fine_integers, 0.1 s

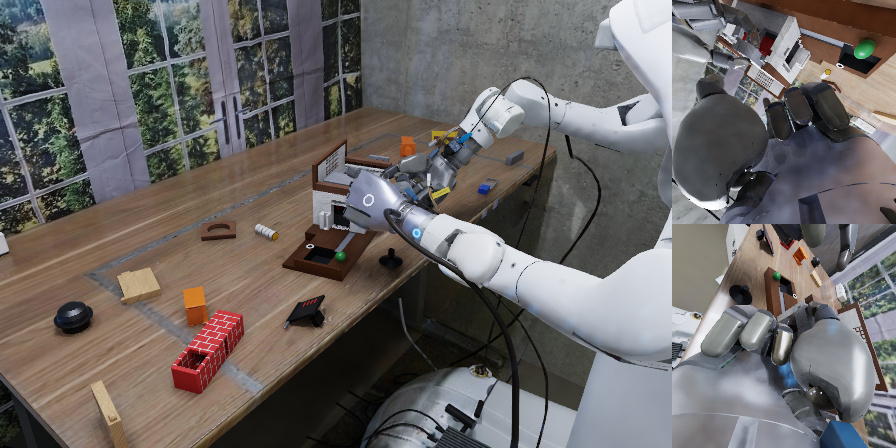R 426 43 108, 29 96 0, 2 -1 100, 18, tips -66 -146 227, -64 -174 227, -38 -144 129, -10 -143 128, 2 -156 117. L 401 90 154, 45 -81 -37, 88 48 0, 67, tips -74 125 224, -73 205 224, -30 148 125, -9 148 127, 6 160 114. Camera -58 863 550, 51 -71 -48, -81 -58 0
42554,4263,10785,3294,20678,20731,1784,-6580,-14625,22734,-6441,-17351,22715,-3829,-14368,12864,-1046,-14323,12835,170,-15599,11701,40128,9035,15417,10226,17349,-6987,6725,-7369,12482,22442,-7324,20548,22448,-3027,14838,12455,-904,14819,12705,644,15991,11369

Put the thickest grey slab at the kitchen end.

42514,4356,10179,3298,20752,20742,29,-6576,-14624,22735,-6440,-17350,22715,-3831,-14371,12860,-1046,-14324,12835,170,-15600,11701,40134,9045,15405,10238,17339,-6977,7038,-7347,12538,22445,-7294,20485,22453,-3027,14838,12455,-903,14818,12707,643,15993,11367
